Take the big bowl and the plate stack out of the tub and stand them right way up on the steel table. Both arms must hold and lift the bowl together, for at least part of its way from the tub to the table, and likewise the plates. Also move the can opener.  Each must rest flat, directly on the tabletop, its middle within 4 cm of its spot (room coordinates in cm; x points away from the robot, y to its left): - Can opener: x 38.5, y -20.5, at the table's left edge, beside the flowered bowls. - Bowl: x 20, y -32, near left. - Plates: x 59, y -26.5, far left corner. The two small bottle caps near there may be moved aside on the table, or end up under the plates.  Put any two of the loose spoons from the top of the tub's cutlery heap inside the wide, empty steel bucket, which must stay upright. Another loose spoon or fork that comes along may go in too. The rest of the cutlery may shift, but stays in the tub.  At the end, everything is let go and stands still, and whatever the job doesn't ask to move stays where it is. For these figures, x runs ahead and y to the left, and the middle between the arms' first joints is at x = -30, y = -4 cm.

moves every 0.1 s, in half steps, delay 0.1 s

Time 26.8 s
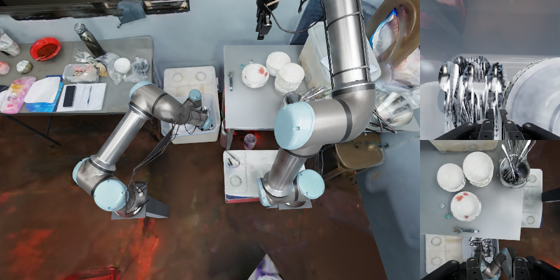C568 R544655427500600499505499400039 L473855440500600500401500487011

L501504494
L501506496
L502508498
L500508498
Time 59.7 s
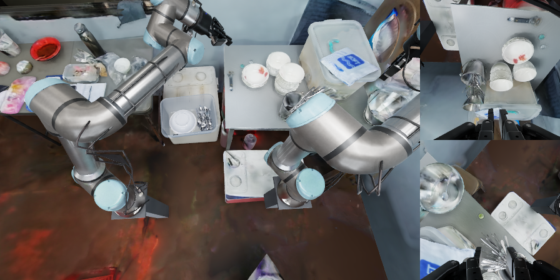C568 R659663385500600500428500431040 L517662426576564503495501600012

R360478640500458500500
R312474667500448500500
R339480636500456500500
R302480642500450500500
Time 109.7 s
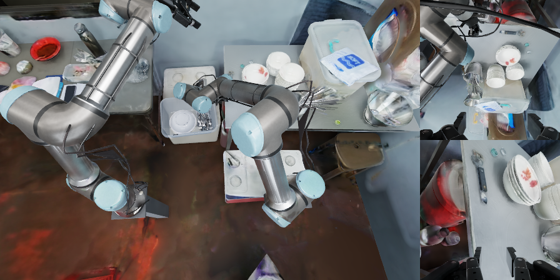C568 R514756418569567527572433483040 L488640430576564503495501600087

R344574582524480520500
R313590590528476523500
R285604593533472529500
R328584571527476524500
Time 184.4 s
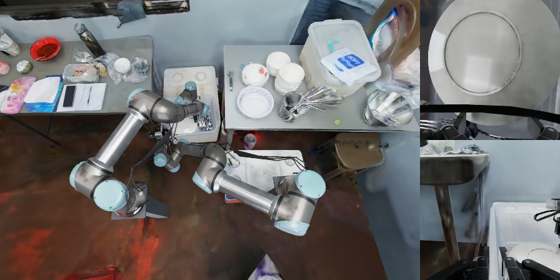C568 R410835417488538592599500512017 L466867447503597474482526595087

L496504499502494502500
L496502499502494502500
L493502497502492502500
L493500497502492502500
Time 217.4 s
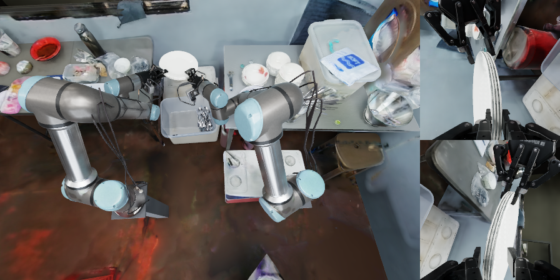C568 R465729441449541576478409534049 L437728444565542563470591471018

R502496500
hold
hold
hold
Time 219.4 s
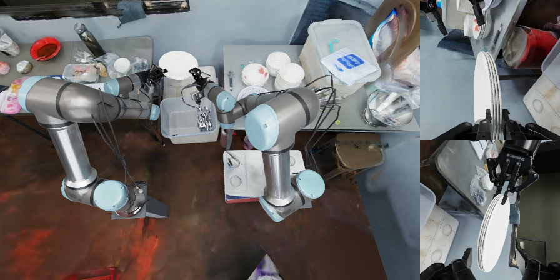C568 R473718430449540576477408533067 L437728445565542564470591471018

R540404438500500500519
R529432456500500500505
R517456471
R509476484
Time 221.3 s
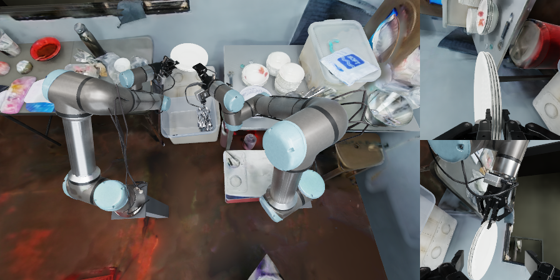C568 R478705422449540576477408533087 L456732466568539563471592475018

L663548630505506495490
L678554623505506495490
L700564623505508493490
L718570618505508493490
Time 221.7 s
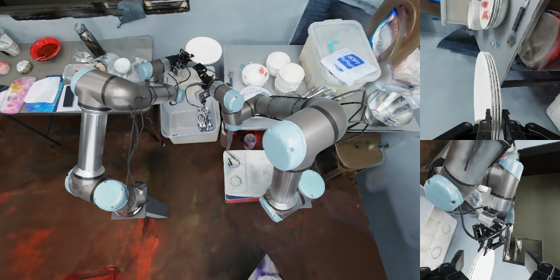C568 R478705422449540576477408533087 L477738482570536562472593477018

L719574604505508493490
L712574585505508493490
L694570563505508493490
L668562546505508493490
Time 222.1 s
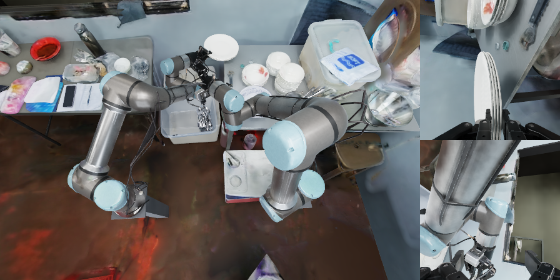C568 R478705422449540576477408533087 L503746495573532560474595480018

L637552531503506493490
L601538519501504496490
L565526511
L538516506
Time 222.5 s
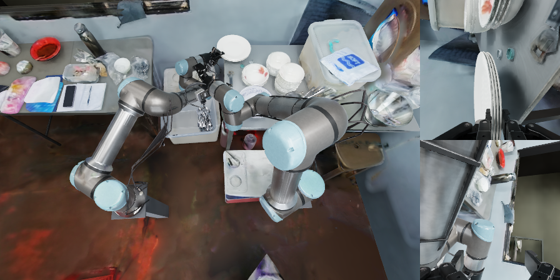C568 R478705422449540576477408533087 L518752498576530558476595482018

L519508505
L509504503
L504502501
hold
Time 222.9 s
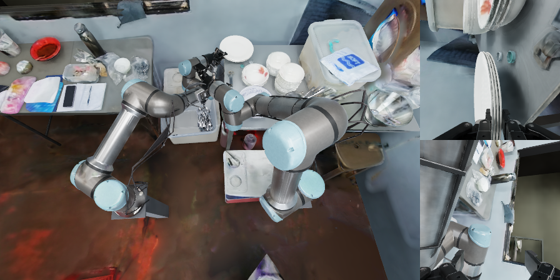C568 R478705422449540576477408533087 L521753498576530558476595482018

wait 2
L500506502
L500512502
L503516504
L502514502
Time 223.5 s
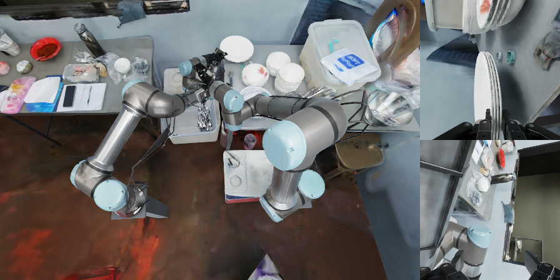C568 R478705422449540576477408533087 L521754499576530558476595482018

L502516502
L502514502
L502514502
L502514502
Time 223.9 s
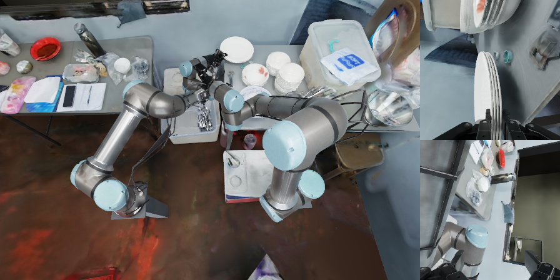C568 R478705422449540576477408533087 L521756499576530558476595482018

L502512502
L502512502
L502510502
L502510502
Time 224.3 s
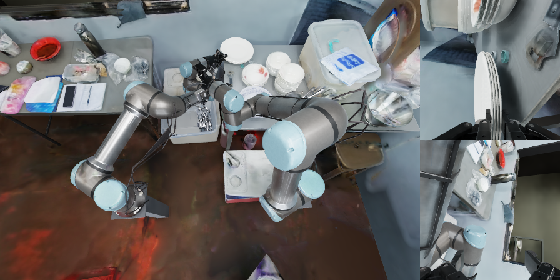C568 R478705422449540576477408533087 L522758499576530558476595482018

L500508502
L500508502
L500508500
L500506500
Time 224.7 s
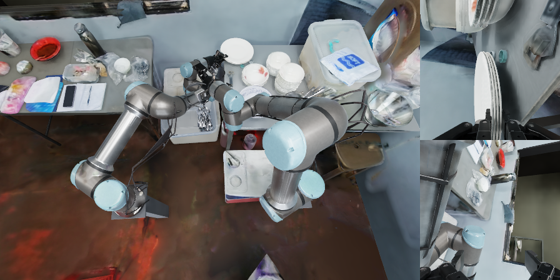C568 R478705422449540576477408533087 L522759499576530558476595482018

L500506500
L500506500
L500506500
L500506500
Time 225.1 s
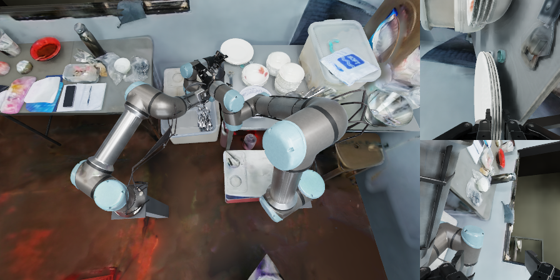C568 R478705422449540576477408533087 L522760499576530558476595482018

L500506500
L500506500
L500506500
L500504500
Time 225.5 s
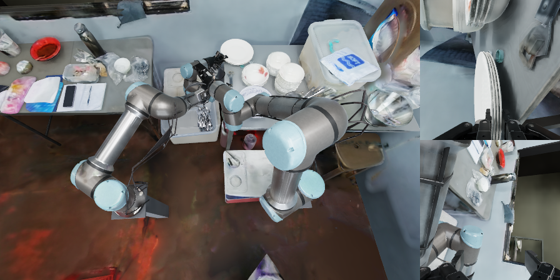C568 R478705422449540576477408533087 L522761499576530558476595482018

hold
hold
hold
hold
L500498500502500500514
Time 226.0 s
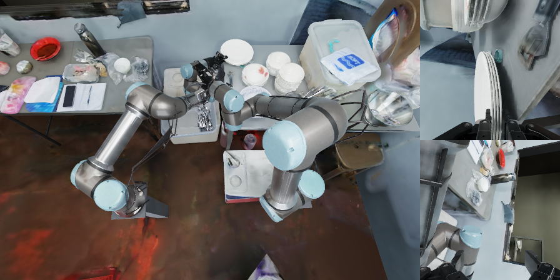C568 R478705422449540576477408533087 L522761499576530558476595482018

L500498500502500500506
L495496497500500500514
L493494495500500500514
L486494488500500500509
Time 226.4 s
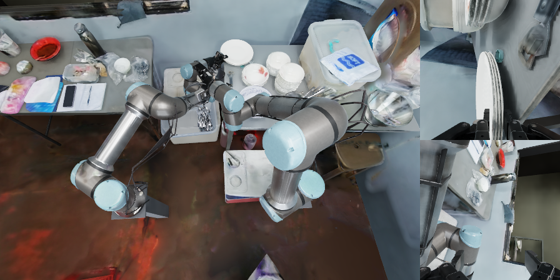C568 R478705422449540576477408533087 L522761499576529558477596483025

L479488483500500500507
L472486481
L468484479
L466484478
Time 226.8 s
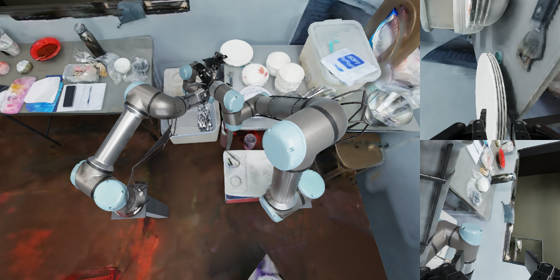C568 R478705422449540576477408533087 L520760497576529558477596483032

L466484478
L463478474498500500505
L461474472498500500505
L449452464498500500523
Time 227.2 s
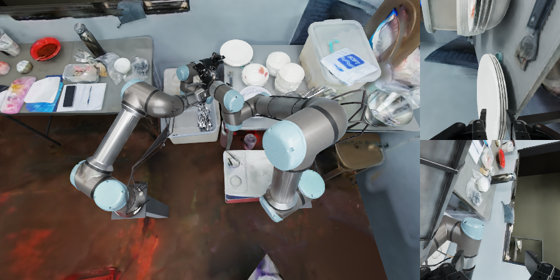C568 R478705422449540576477408533087 L516758495576529558477596483032

L437430454500500500523
L423408444500500500540
L414392436500500502539
L418396439498500502537
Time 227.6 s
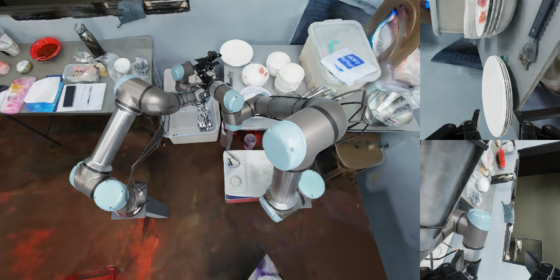C568 R478705422449540576477408533087 L509749489576529558477596483055

L425406444498500502532
L446434461498500500519
L465458474498500500512
L479478485
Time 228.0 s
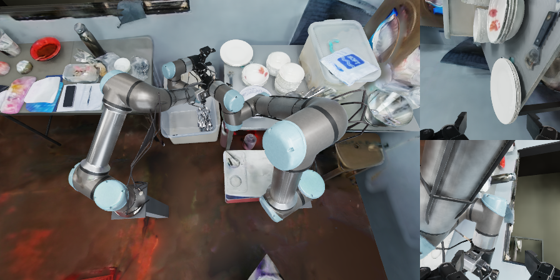C568 R478705422449540576477408533087 L501739483576529558476596483087

L488490492
L493496497
L494498499
L496498501
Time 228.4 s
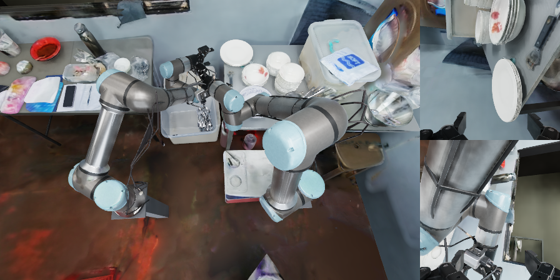C568 R478705422449540576477408533087 L500737482576529558476596483087

hold
hold
hold
hold
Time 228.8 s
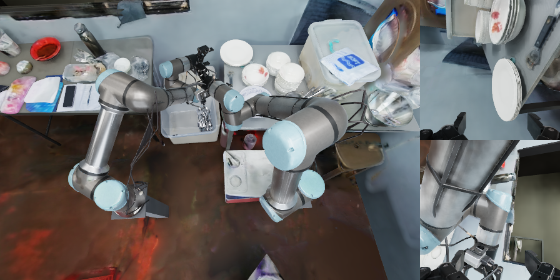C568 R478705422449540576477408533087 L499737482576530558476595482087

hold
hold
hold
hold
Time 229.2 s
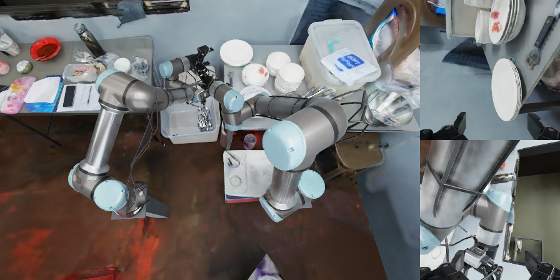C568 R478705422449540576477408533087 L499737482576530558476595482087

hold
hold
hold
hold
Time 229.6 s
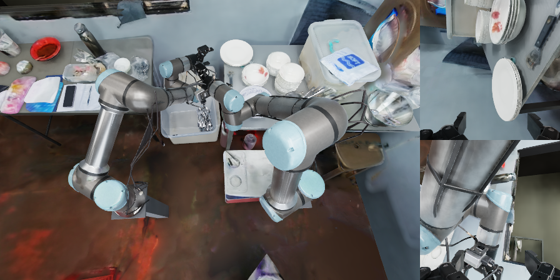C568 R478705422449540576477408533087 L499737482576530558476595482087

hold
hold
hold
hold
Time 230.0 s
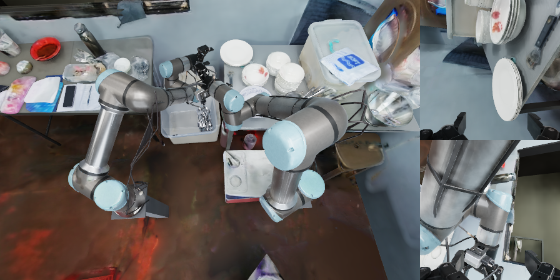C568 R478705422449540576477408533087 L499737482576530558476596482087

done
